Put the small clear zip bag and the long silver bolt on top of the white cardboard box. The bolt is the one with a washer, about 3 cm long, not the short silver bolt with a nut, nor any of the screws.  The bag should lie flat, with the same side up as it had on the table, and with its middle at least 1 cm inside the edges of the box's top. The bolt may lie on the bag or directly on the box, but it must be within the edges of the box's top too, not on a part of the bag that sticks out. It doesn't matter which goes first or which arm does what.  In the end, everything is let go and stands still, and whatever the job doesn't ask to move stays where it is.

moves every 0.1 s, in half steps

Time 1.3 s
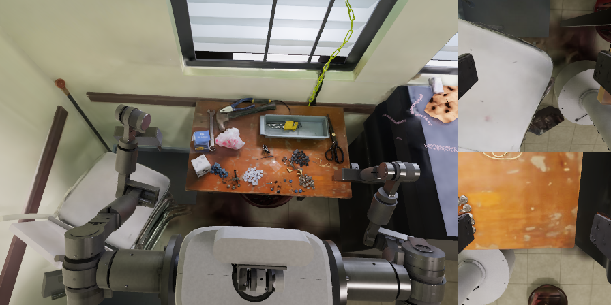C567 R628788343501597522600501493093e640769278 L413779373500600501600500498094e406754318

R489502506499496501500e495500506
R459508528497486503500e486496522 L498496506
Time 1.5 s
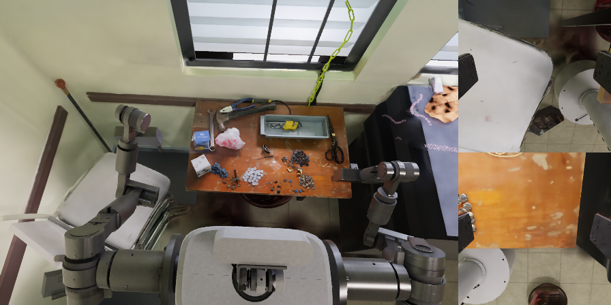C567 R627788343500598521600501493093e640770278 L413779373500600501600500498094e406754318

R417516549496474504500e471492544 L498496506
R383518562495464506500e458486562 L499498504
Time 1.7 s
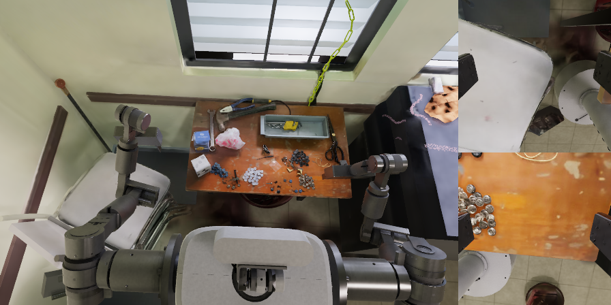C567 R615791348495598517600504507093e635768284 L413779373500600501600500498094e406754318

R355522567490456505500e446478575
R341524565490450502500e441470584
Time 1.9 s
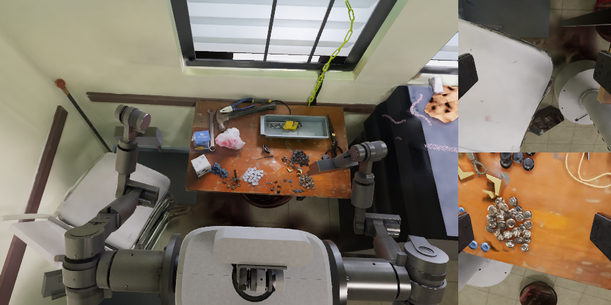C567 R603794353491599513598506519093e631767290 L413779373500600501600500498094e406754318

R343524556491450498500e438462584
R356524548493452493500e438456582
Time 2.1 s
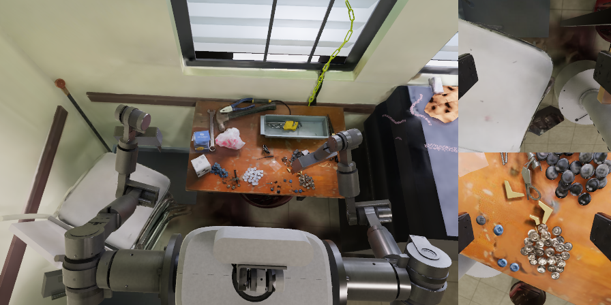C567 R585797358489599507592507538093e624763299 L413779373500600501600500498094e406754318

R376524540494456489500e441452576
R401522533494464486500e447452568
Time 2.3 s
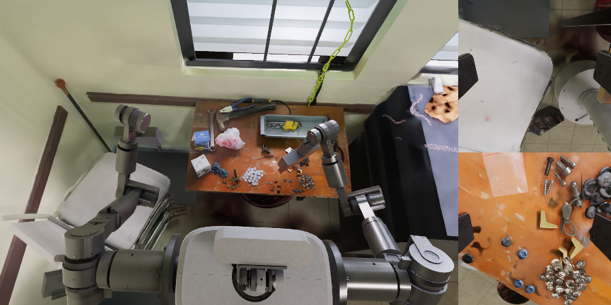C567 R568801362493600501583505556093e616758308 L413779373500600501600500498094e406754318

R430516531496472486500e458454556
R455510527499480489500e470464540
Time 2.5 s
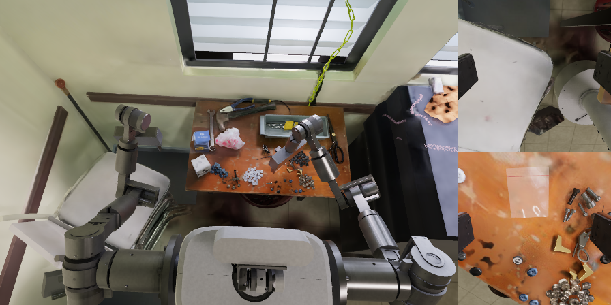C567 R561803364498600498577503564093e612753314 L413779373500600501600500498094e406754318

R478506518501490493500e483480522
R495498512e495492509
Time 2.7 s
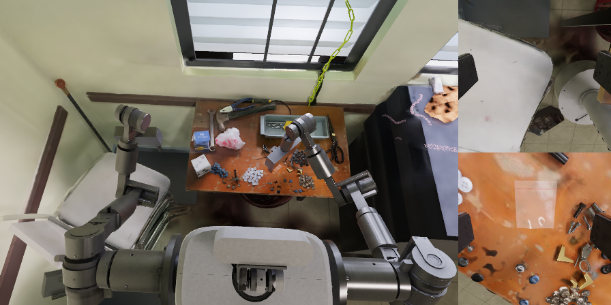C567 R559804365500600498575501566093e610752316 L413779373500600501600500498094e406754318

R503496508
R505498507
R505498507
R503496508
R503496508
R505498507
R505498507
R505496507
R505496507
R503498508
R503498508
R505498507
R505496507
R502502510503500500495
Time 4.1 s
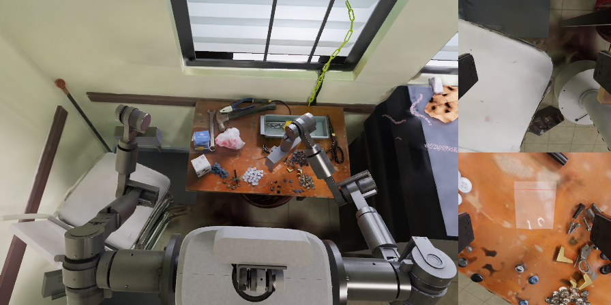C567 R559804366500600499575501566092e610751316 L413779373500600501600500498094e406754318

R498508509501500499495
R498508506500502500494
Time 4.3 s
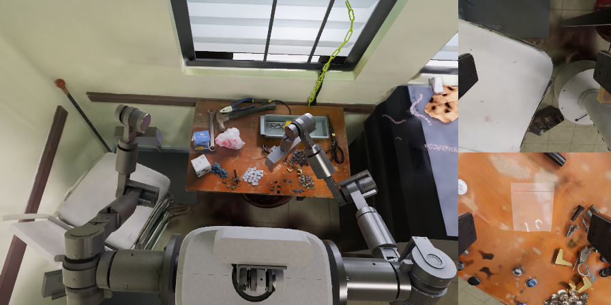C567 R559805366500600498575501566087e609751316 L413779373500600501600500498094e406754318

R499506507501502501494
R499506507503500500494
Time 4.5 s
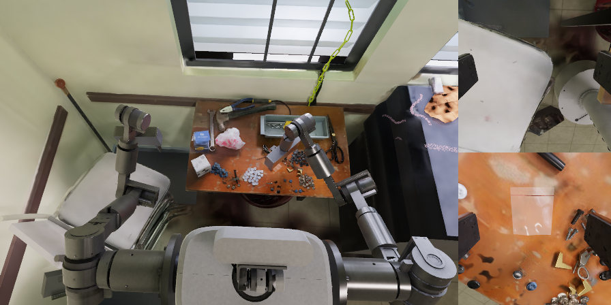C567 R558805367500600499575501566084e609751316 L413779373500600501600500498094e406754318

R500508506501500499494
R502508504500502500494
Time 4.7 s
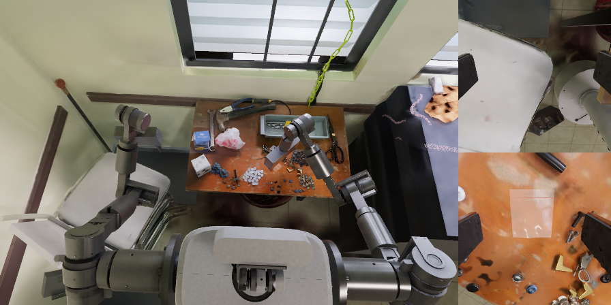C567 R558806367500600499575501566077e609752316 L413779373500600501600500498094e406754318

R502506504500502500494
R502504504500500500494e488506492
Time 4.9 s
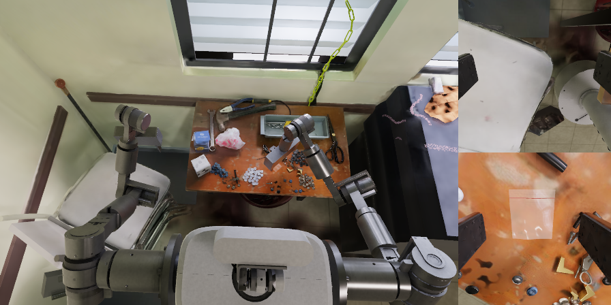C567 R558807367500600499575501566072e609752315 L413779373500600501600500498094e406754318

R500504506500500500494e488506492
R500504503501502499494
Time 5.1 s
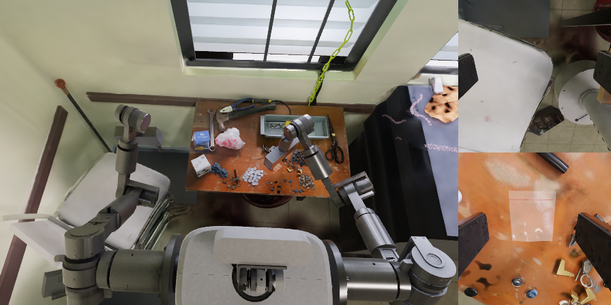C567 R558808367500600499576501566067e607753314 L413779373500600501600500498094e406754318

R502504504501500499494
R502504504500500500494
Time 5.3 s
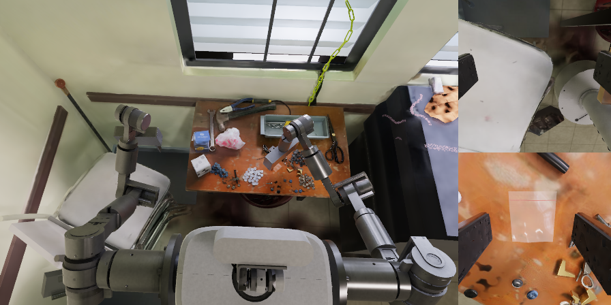C567 R558808367500600499576500566063e607753314 L413779373500600501600500498094e406754318

R503504503501500501494
R503502503503500500495
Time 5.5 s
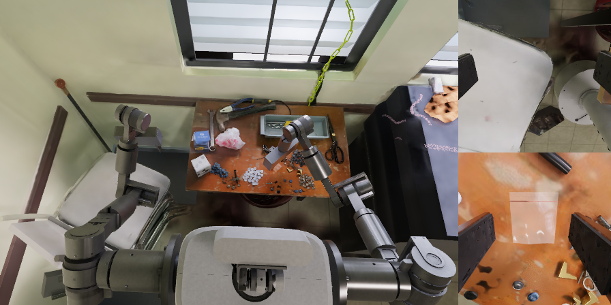C567 R557809367500600499575501566057e607753314 L413779373500600501600500498094e406754318

R502504504
R503504505
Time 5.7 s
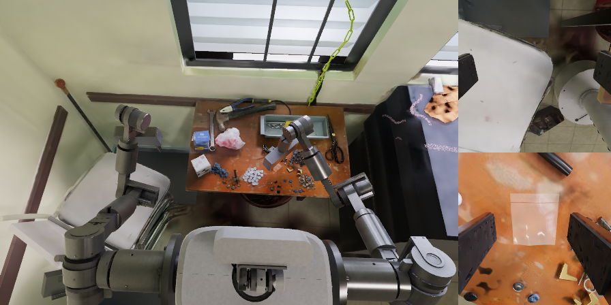C567 R557809367500600499575500566056e607753314 L413779373500600501600500498094e406754318

R504504504
R503504503
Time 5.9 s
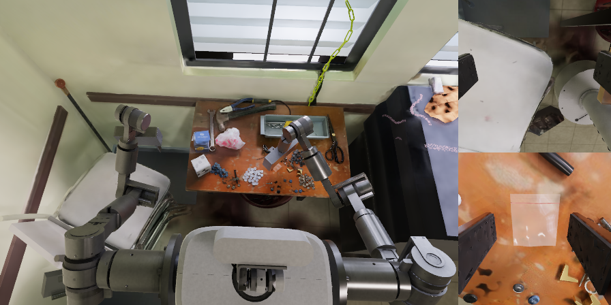C567 R557809367500600499575501566056e607753314 L413779373500600501600500498094e406754318

R502504504
R502502504
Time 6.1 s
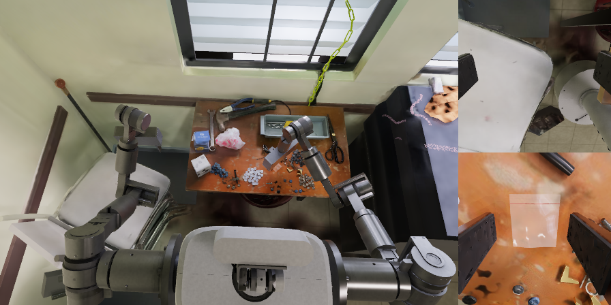C567 R557810367500600499575501566056e607753313 L413779373500600501600500498094e406754318

R503500503
R503500503
R503500505
R503500505
R503498503
R502498504
R502500504
R502498504
R504498504
R504498504
R502498504e493502496
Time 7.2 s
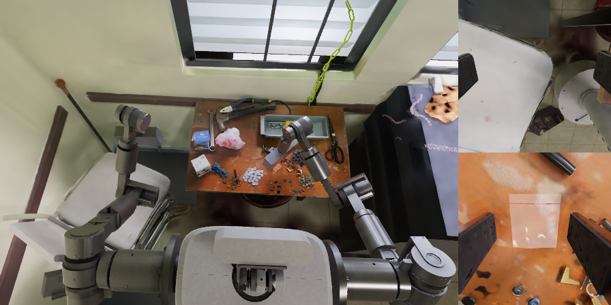C567 R557810367500600499575501566056e607754313 L413779373500600501600500498094e406754318

R502498504e493502496
R502500504
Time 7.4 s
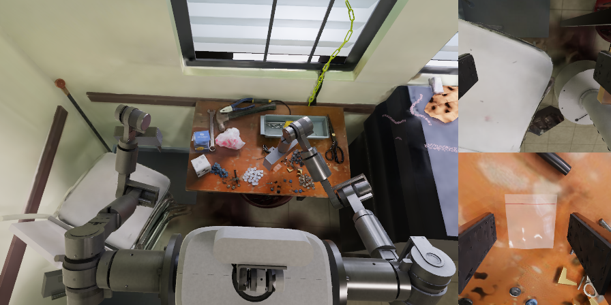C567 R558810368500600500575500566056e606754313 L413779373500600501600500498094e406754318

R503500503
R503498503
R502498504
R502500504
R503504503
R503508500
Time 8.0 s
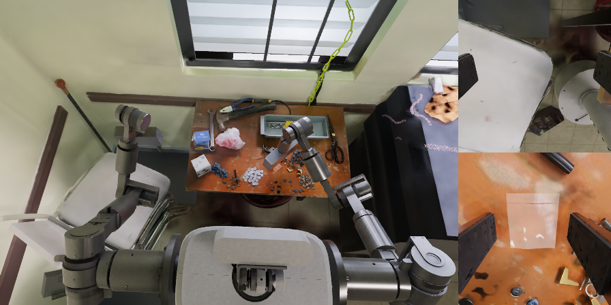C567 R558811367500600499575500566056e606754312 L413779373500600501600500498094e406754318

R503510500
R503510503
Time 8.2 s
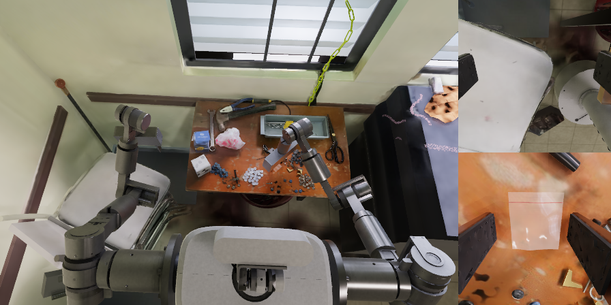C567 R557812367500600499575500566056e606755312 L413779373500600501600500498094e406754318

R502508504
R502504504
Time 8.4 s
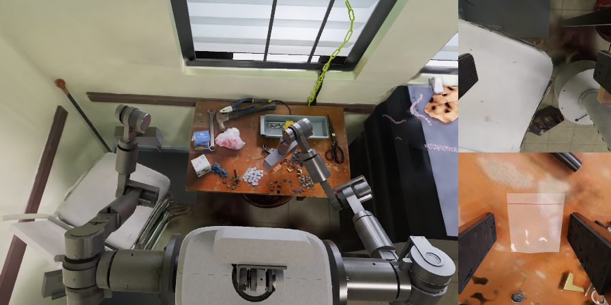C567 R557813367500600499576500565056e606755312 L413779373500600501600500498094e406754318

R502502504500500500495
R504500504500500500495
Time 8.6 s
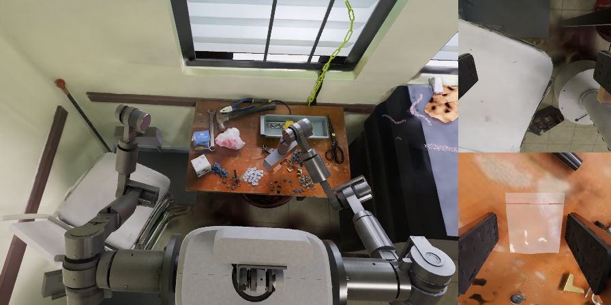C567 R557813367500600499576501565052e606755312 L413779373500600501600500498094e406754318

R503498503500500500494
R502498504500500500494
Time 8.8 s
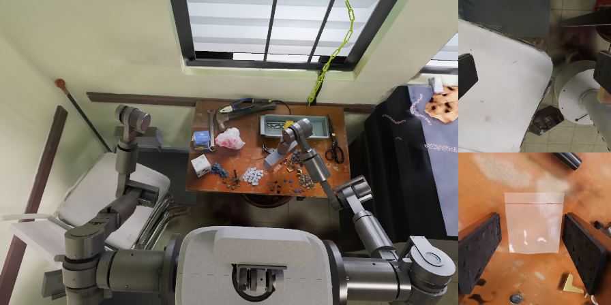C567 R558813367500600499576500566048e606755312 L413779373500600501600500498094e406754318

R503498505501500499494
R503498505501500499494
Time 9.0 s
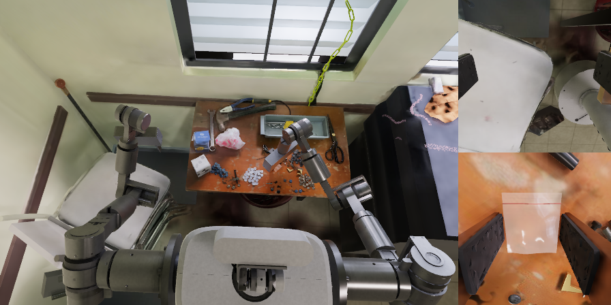C567 R558813367501600499576500565042e606755312 L413779373500600501600500498094e406754318

R502498504501500501494
R503500503501500501494
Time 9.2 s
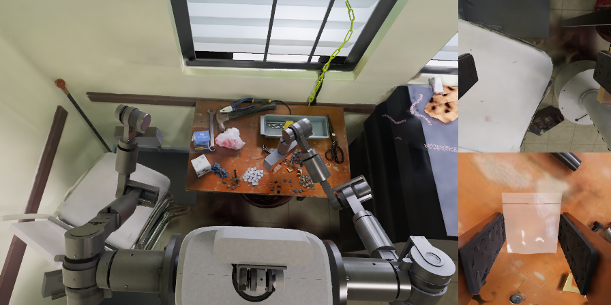C567 R557813367500600499575501566041e606755312 L413779373500600501600500498094e406754318

R504500504501500499495
R502500504500500500495
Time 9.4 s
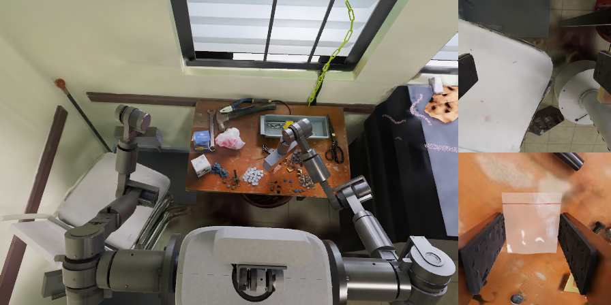C567 R557813367500600499575501566041e606755312 L413779373500600501600500498094e406754318

R502490504500502500507
R502484504
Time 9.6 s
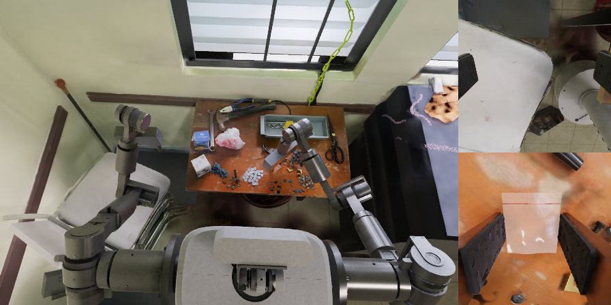C567 R557813367500600499576501565041e606755312 L413779373500600501600500498094e406754318

R502478504
R503472505
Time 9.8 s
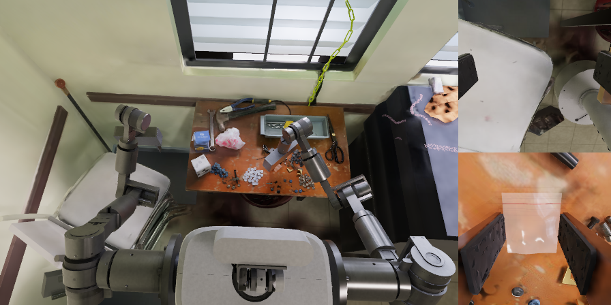C567 R558811366501600499576500565041e606754312 L413779373500600501600500498094e406754318

R503472505
R500472506
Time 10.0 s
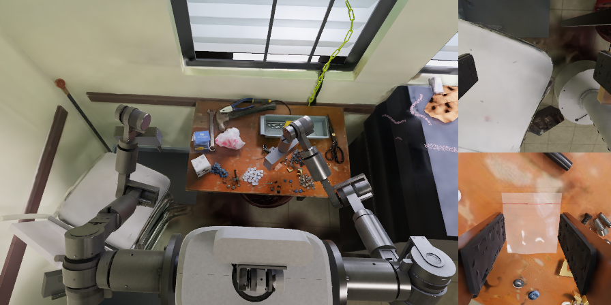C567 R558808367501600499576500565041e606753313 L413779373500600501600500498094e406754318

R500482506
R502494504
